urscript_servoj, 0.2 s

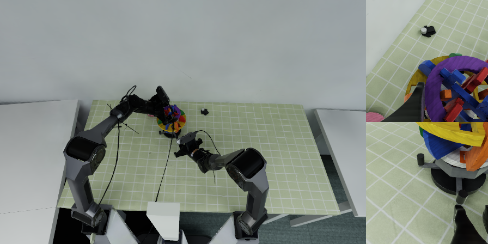R joints 41 109 -39 9 -35 -5, 350 -30 54, 71 47 -53, 56 -83 1, 22. L joints -19 110 -87 -49 42 72, 439 27 172, 36 -65 -67, -88 -48 0, 89. Camera -128 -32 944, 55 0 -83, 3 -100 2
servoj([0.7141, 1.9009, -0.6737, 0.1609, -0.6056, -0.0905]) # right
rq_move(199) # right
servoj([-0.3365, 1.9149, -1.5143, -0.8581, 0.7283, 1.2494]) # left
rq_move(29) # left

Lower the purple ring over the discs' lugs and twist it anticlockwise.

servoj([0.7176, 1.9009, -0.6838, 0.1752, -0.5949, -0.0937]) # right
rq_move(197) # right
rq_move(133) # left
